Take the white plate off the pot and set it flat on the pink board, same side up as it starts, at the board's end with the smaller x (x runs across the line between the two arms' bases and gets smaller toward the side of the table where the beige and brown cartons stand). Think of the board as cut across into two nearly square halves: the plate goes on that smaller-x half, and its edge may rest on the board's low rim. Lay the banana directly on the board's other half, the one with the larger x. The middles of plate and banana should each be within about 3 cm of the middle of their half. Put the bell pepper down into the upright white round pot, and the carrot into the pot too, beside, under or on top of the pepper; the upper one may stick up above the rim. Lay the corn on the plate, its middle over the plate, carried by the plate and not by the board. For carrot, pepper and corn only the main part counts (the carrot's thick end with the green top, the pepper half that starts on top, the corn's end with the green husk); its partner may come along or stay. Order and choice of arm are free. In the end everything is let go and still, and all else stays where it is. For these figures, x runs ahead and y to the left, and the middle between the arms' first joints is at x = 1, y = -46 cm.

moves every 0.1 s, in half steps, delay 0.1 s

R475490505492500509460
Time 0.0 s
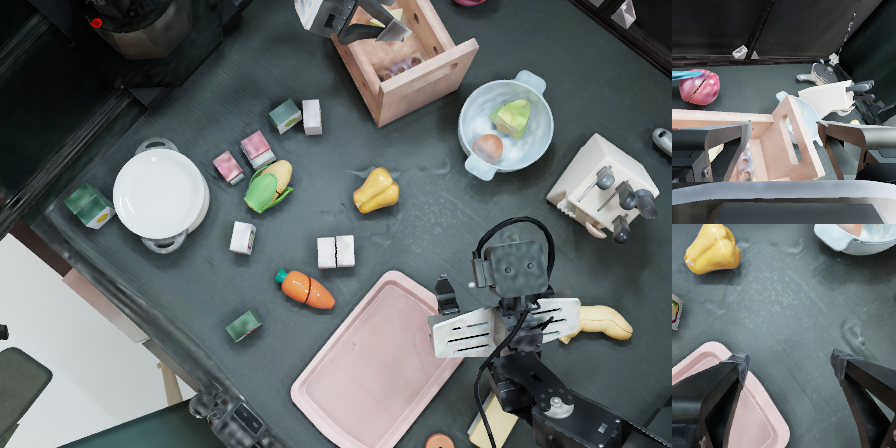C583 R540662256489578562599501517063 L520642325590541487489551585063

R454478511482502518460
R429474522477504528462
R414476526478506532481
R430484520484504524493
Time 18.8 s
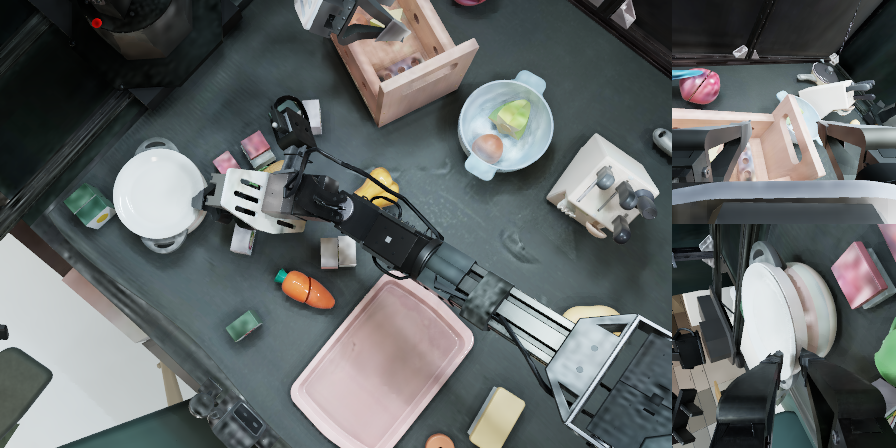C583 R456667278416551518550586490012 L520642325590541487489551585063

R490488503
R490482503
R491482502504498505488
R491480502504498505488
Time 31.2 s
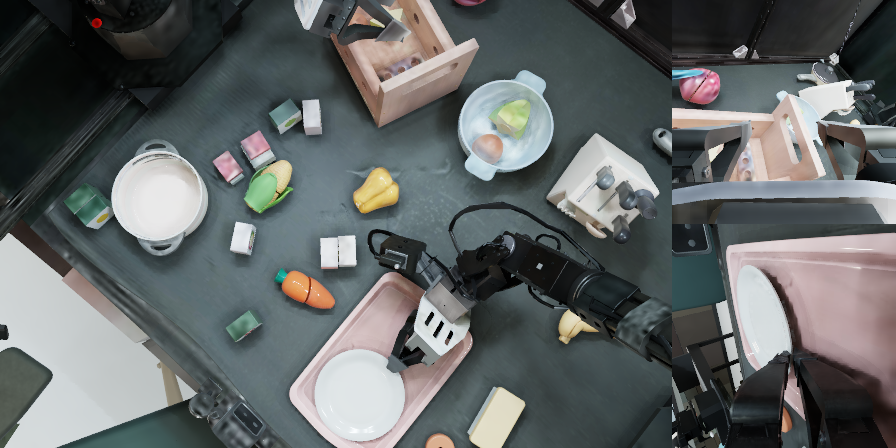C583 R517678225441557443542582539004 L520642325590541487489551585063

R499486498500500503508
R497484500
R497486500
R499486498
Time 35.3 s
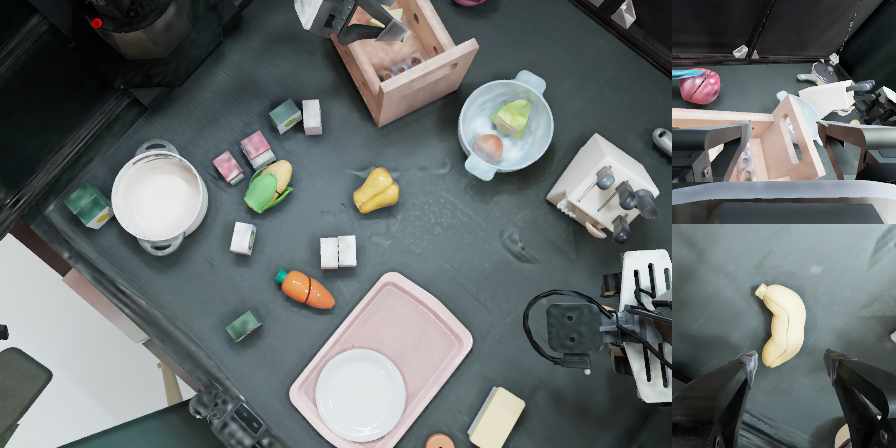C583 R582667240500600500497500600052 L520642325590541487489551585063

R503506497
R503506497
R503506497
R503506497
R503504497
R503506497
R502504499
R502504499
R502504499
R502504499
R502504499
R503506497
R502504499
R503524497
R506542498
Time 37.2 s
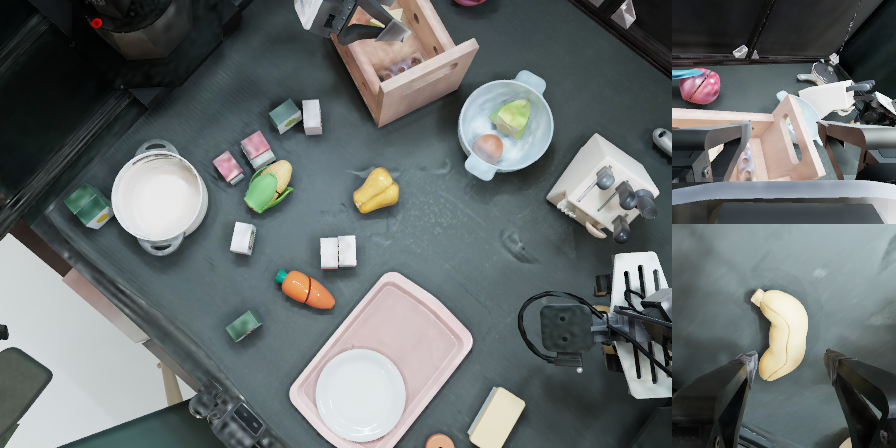C583 R583673240500600501496499600052 L520642325590541487489551585063

R505528496
R505520496
R505518496
R505520496
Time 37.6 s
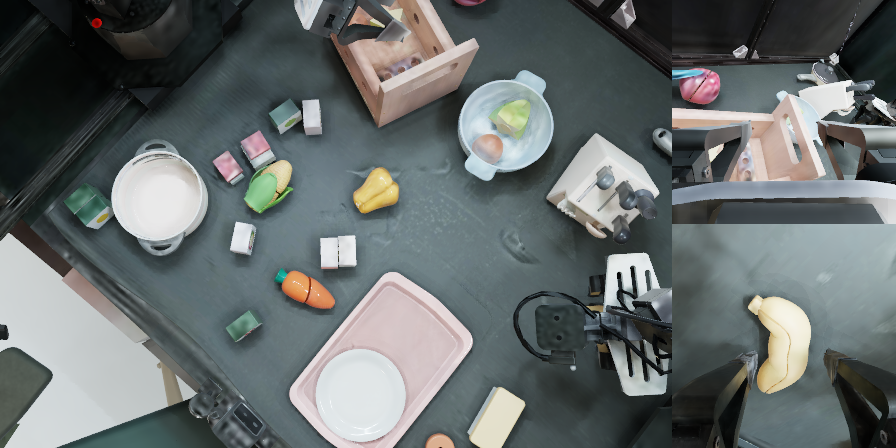C583 R583676240500600501496499600052 L520642325590541487489551585063

R505524496
R505524496
R505518496
R505512496499502498460
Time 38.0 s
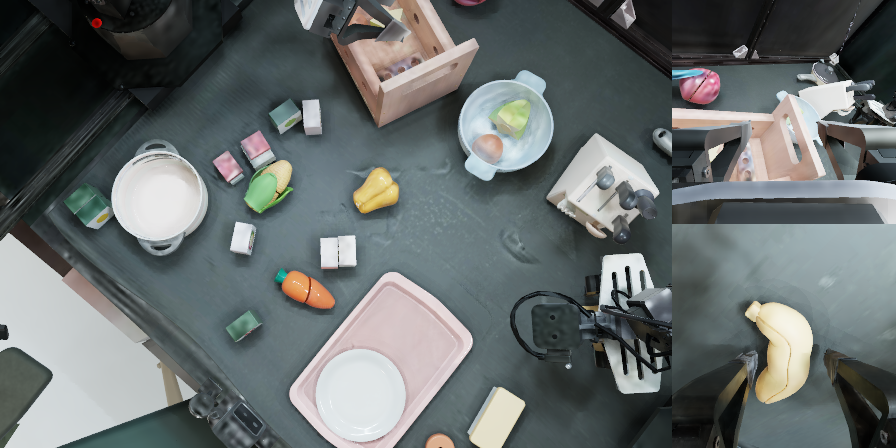C583 R583679240500600501496499600052 L520642325590541487489551585063

R506508495499502498460
R505508493499502498462
R505506493497502500470
R503506495497502500471
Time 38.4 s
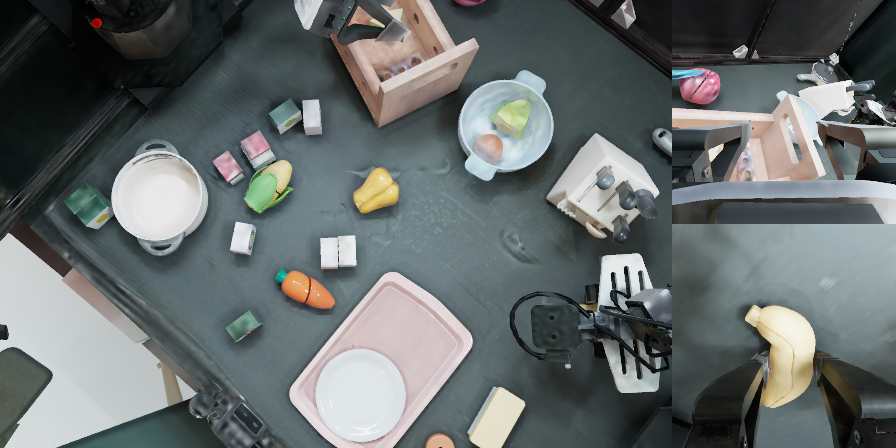C583 R583680240500600501496499600030 L520642325590541487489551585063

R503506495497502500471
R505506496
R505506493
R503506495
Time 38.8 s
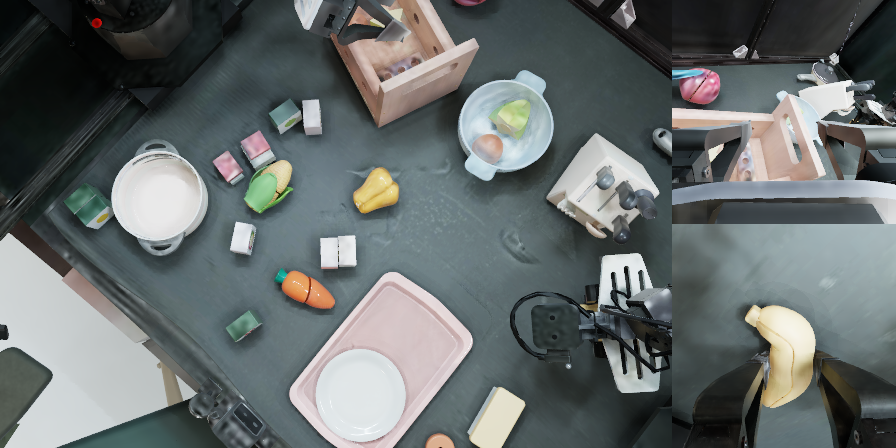C583 R583680240500600501495499600030 L520642325590541487489551585063

R503506495
R505506493
R503506495
R503506495
R505506493
R503506495
R505506493
R503506495
R503506495
R505506496
R503506495
R503474495
R505444493497504497490
R480412498499516498490
R459394504501530502490
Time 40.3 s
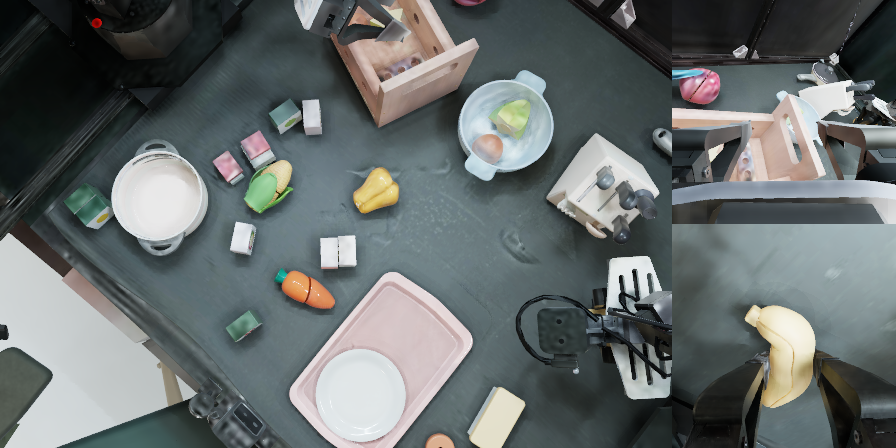C583 R583674239501600499498501600030 L520642325590541487489551585063

R434416504503528500490
R419442504504526502490
R416462501501522502490
R415476502501522502490
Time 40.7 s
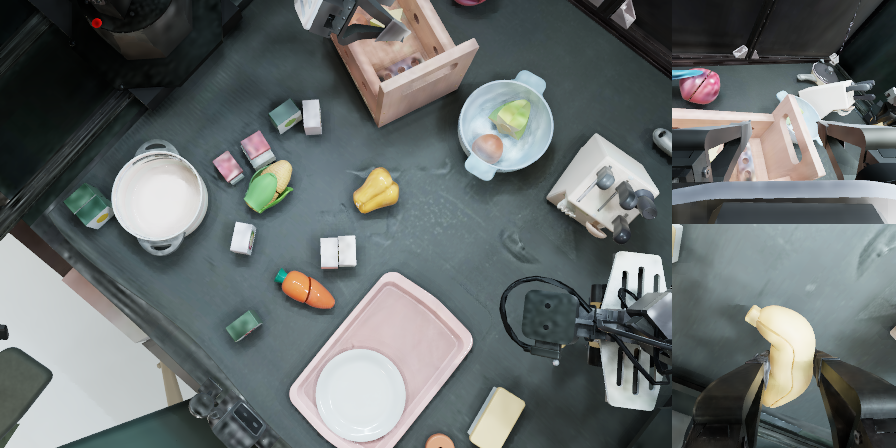C583 R572661239501600500517500599030 L520642325590541487489551585063

R413488501500524500490
R411492500501522502490
R409494502501522502490
R408496500501522502490
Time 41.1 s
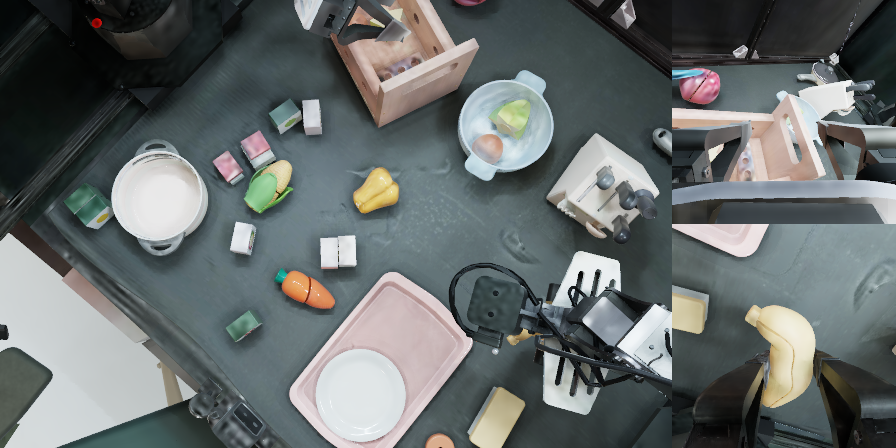C583 R559660238501600500530500595030 L520642325590541487489551585063

R408496500500522500490
R408498500501524502490
R408498500501524502490
R408500500501522502490
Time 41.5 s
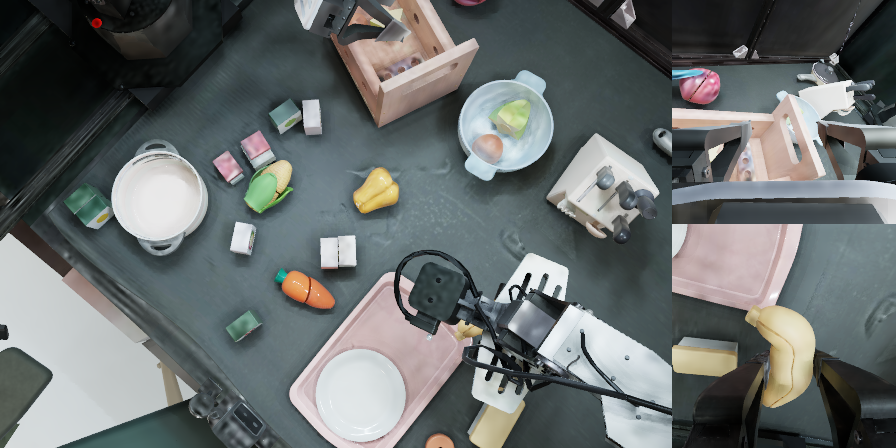C583 R543660238501600500546500589030 L520642325590541487489551585063

R412514499501522502490
R416530501503524503490
R426536500503522503490
R446540502503520503490
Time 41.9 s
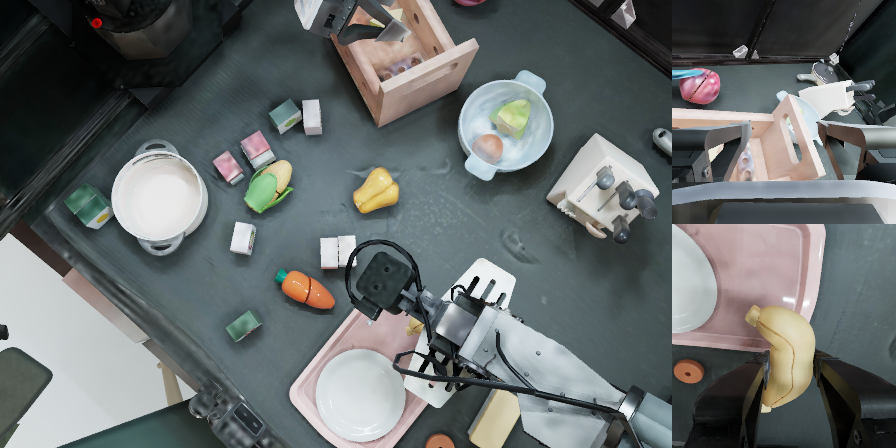C583 R530665238502600499558500581030 L520642325590541487489551585063

R464540502503516503490
R475536505503514503490
R480530504503512503490
R484518503501508502490
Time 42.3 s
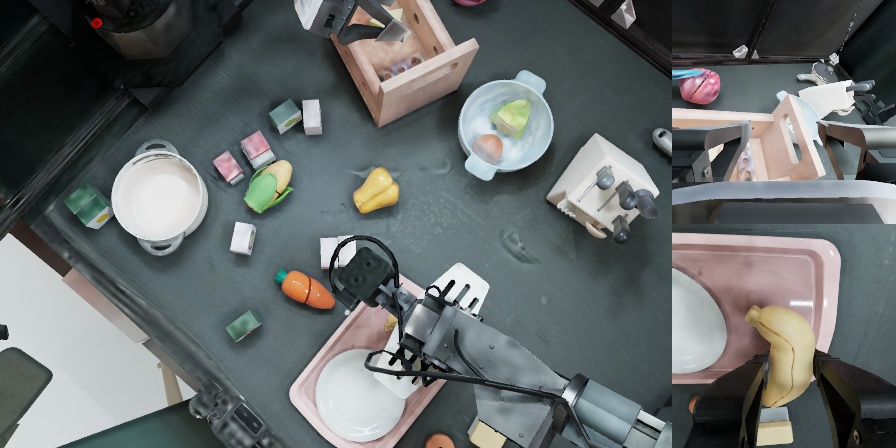C583 R527673238502600499565499576030 L520642325590541487489551585063

R487514500
R487512500
R487512500
R492514499
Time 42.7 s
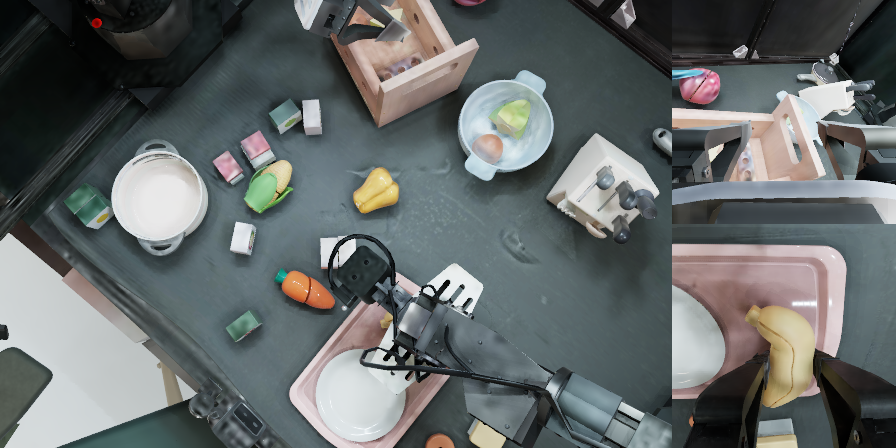C583 R526676238502600499566499575030 L520642325590541487489551585063

R492514499
R496516498
R496512498
R497508497
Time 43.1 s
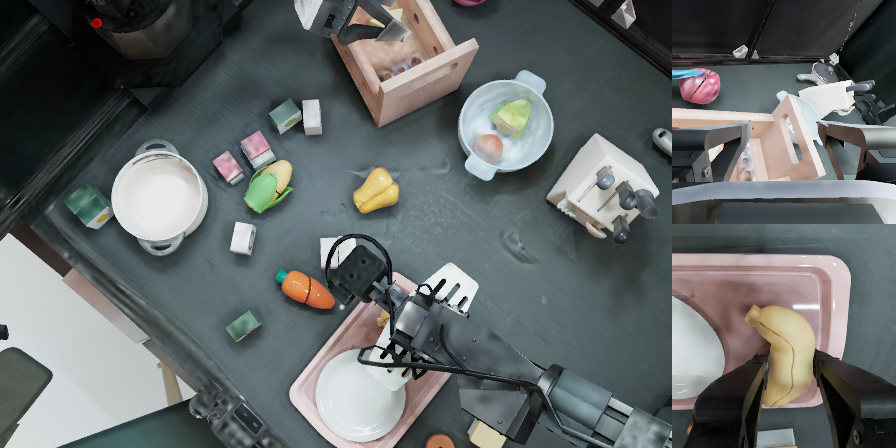C583 R525678238501600500566500575030 L520642325590541487489551585063

R499504498
hold
hold
R497500497
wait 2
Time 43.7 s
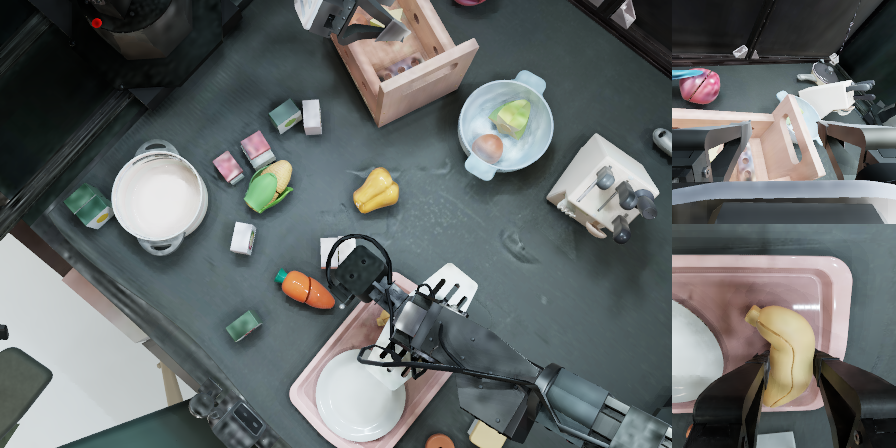C583 R525678238501600500566499575030 L520642325590541487489551585063

R499500496
hold
hold
hold
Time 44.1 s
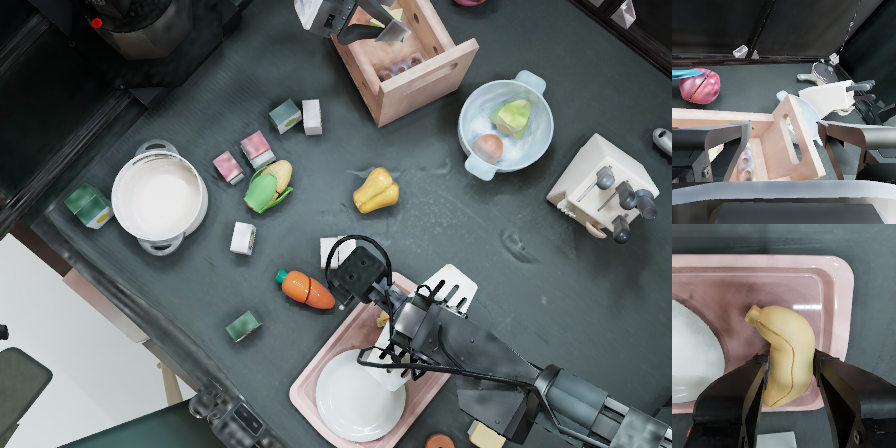C583 R525678238501600500566499575030 L520642325590541487489551585063

hold
R499500498500500500515 L515480484496502498500
R498498501501500502515 L529458470490506495500
R500500500501500502513 L533456443487512500500
L530464424485518507500
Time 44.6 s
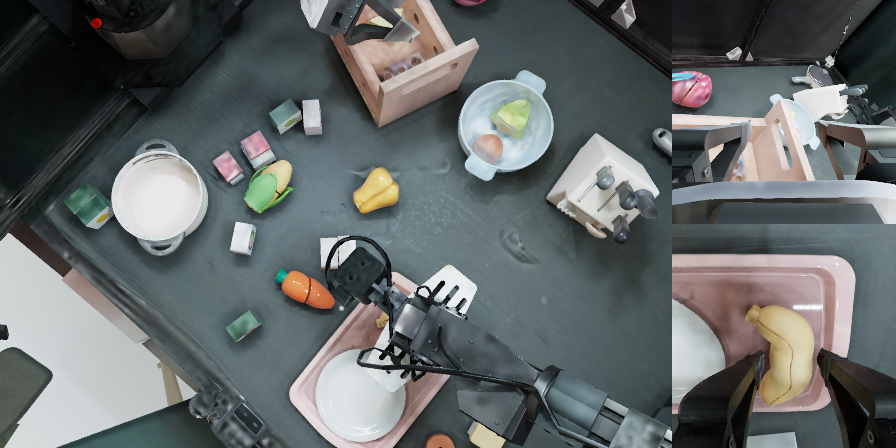C583 R525679238501600500566499575044 L523638321590540483491555583063

R499496498 L526472414485522513500
R497496500 L520480438489516509500
R498466501 L512490437493516514500
R500438500 L506496424491518521500
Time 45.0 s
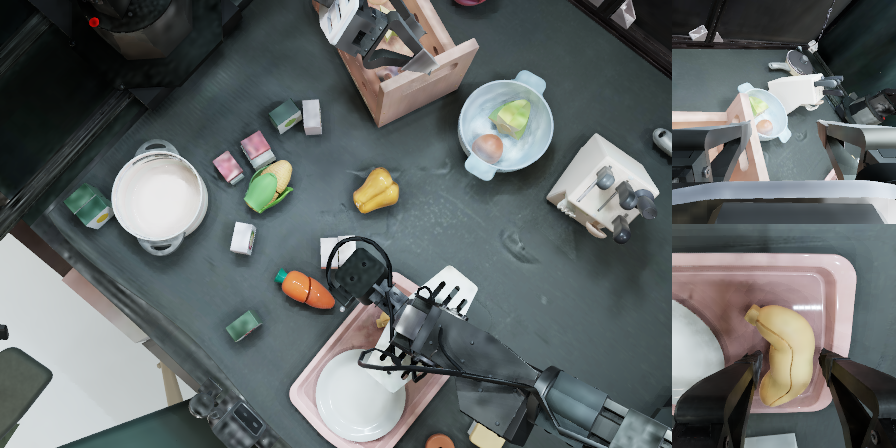C583 R525679238501600500566499575044 L526635311585545473494560580063

R495428504 L504498425491518521500
R495416507508498512519 L497502426494516524500
R499408508513494521519 L493508424495516528500
R504420507513494521511 L492508436500514524500
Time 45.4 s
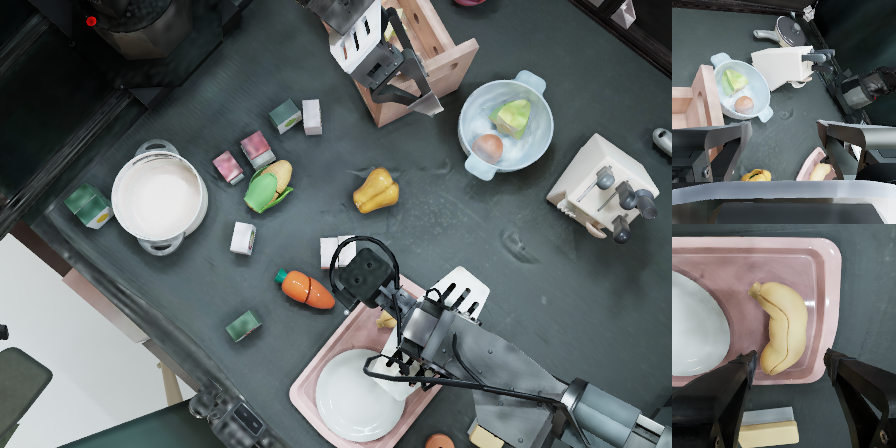C583 R526667237498600502565500576061 L526637297573556461490565575063

R519428507518492527500 L486512438504514526500
R534428505523490533500 L481518432505514533500
R546426508525488539500 L474526433508510540500
R555430508527488540500 L471528435511508543500
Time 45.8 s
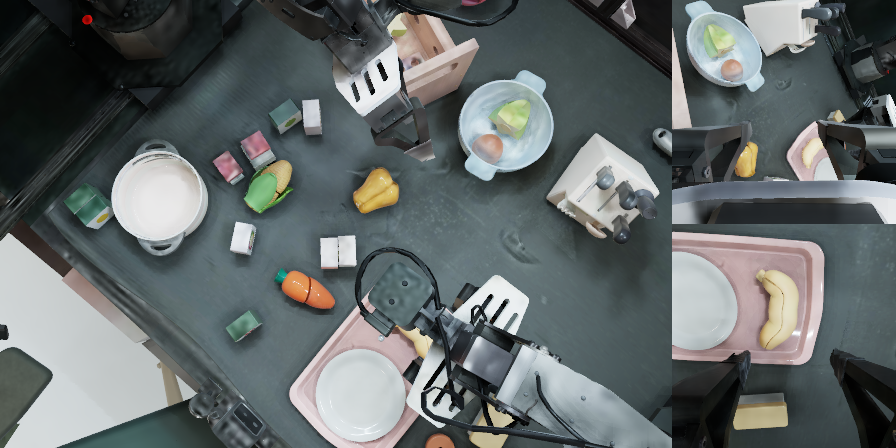C583 R530657237483598511560501580063 L523641288559569458484561577063

R560438509527490540500 L469532448517504541500
R562444508525490539500 L466532458518500540500
R563446506524490540500 L468532469523496536500
R568450505524490540500 L469532476527494535500
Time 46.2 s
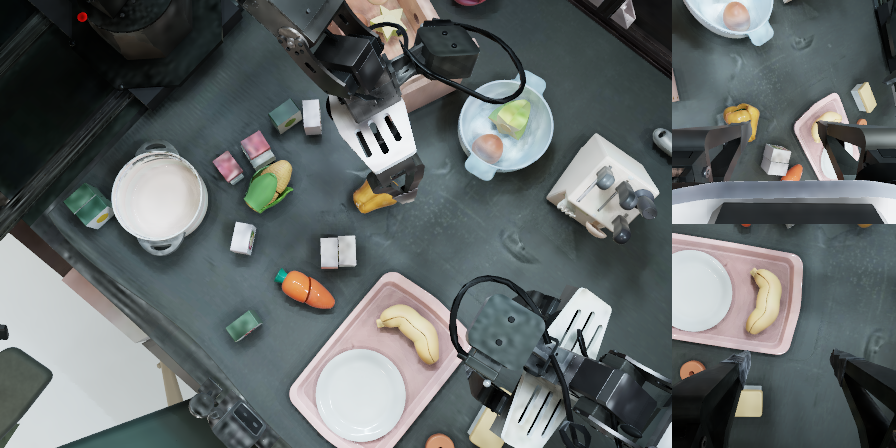C583 R542645237456586525550500587063 L516650279535588467467544583063

R565450505523492539500 L471528485530490529500
R559454505518494537500 L475524490528488523500
R541468505511498528500 L485514495520492514500
R520486504502504517500 L487514498523490512500
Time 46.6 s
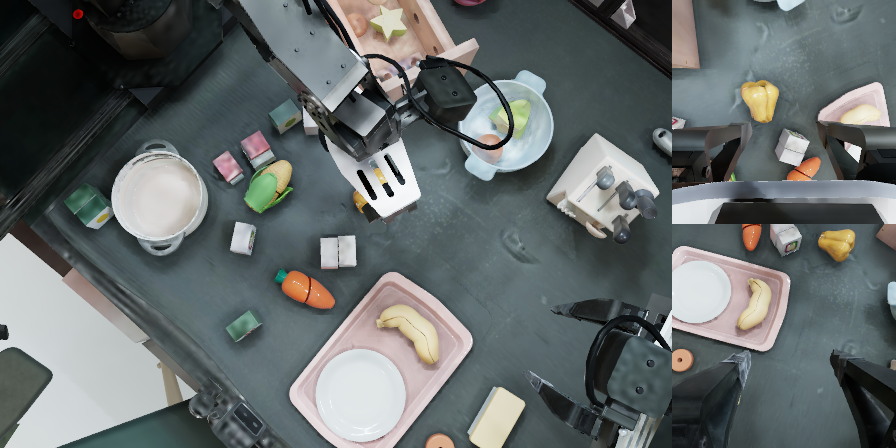C583 R553636237438571532543497590063 L511656278521597485456523587063

R503498500498504507500 L489520502529484512500
L489512499522490510500
R498504504 L493510501515494505500
R498504501 L500510503511494501500
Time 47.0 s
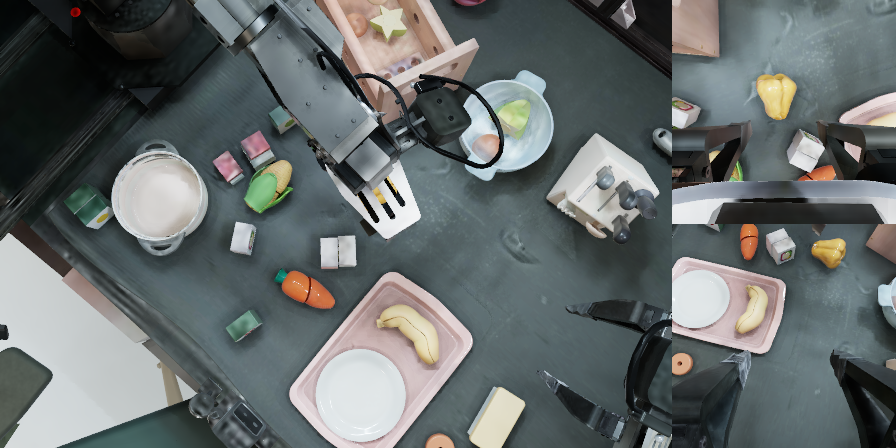C583 R554636237436569533544498590063 L510661278514599500449507585063

R497502503 L498510501510494499500
R498502504 L499506498507496499500
R497504503 L500504500507496499500
R497502503 L502504499507494499500
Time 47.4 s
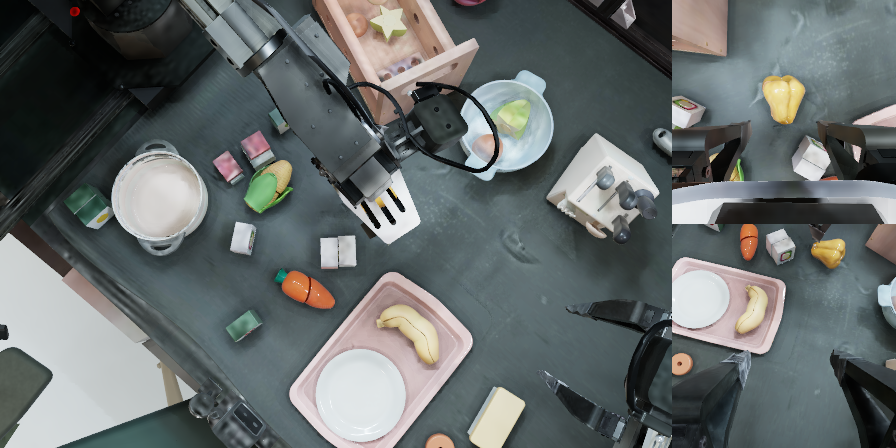C583 R554636237436569533544498590063 L509664279513599506446502584063

R497504503 L500506497506496500500
R497504503 L499504498506496500500
R497504503
R497504503 L500492497
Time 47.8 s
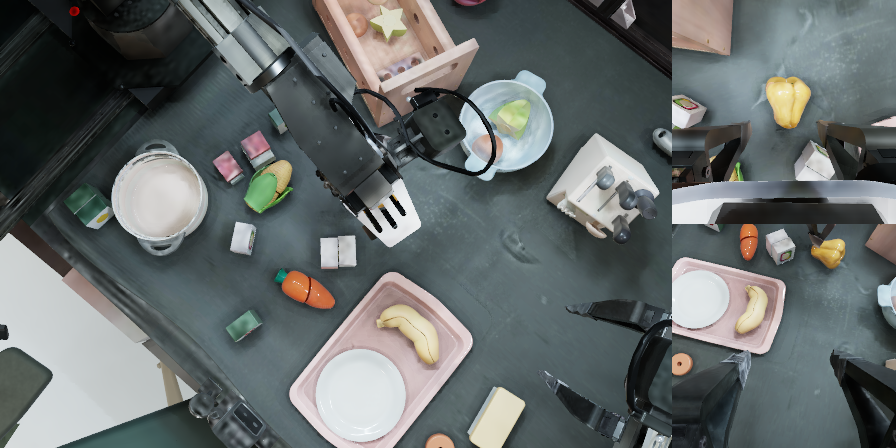C583 R554636237436569534545498590063 L509667280512599510444498583063

R497504503 L502488496
R498504501 L500486494
R497504503 L500488497
R498504501 L502490496
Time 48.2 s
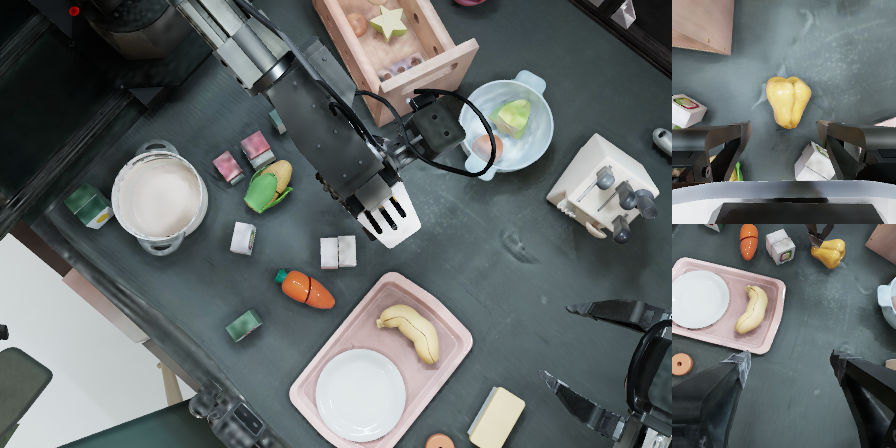C583 R554636237436569534545498590063 L509667280512599511444497583063

R497504503 L503490497
R497504503 L500490497
R497504503 L500490497
R497504503 L500492500
R498504501 L502490499
R498504504 L500490497
R497504503 L500490497
R497504503 L500490497
R497504503 L502492499
R497504503 L500490497
R497504503 L502492499
R497504503 L506510500
R497504503 L513528502
R498504501 L511528504
R497504503 L505530509
R497504503 L505530515
